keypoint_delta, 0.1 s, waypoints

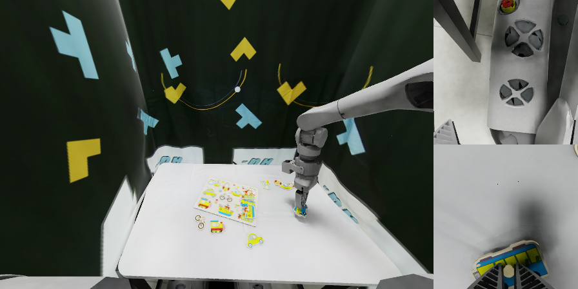R 391 546 385, 13 98 -17, 83 -1 56, 10. L -192 749 0, 1 97 24, 99 -4 12, 119. Base. Camera 598, 0 51 86, 100 -1 0

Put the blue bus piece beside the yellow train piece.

R453498485507501503496501497 L499500499502498504503501503 B499499500
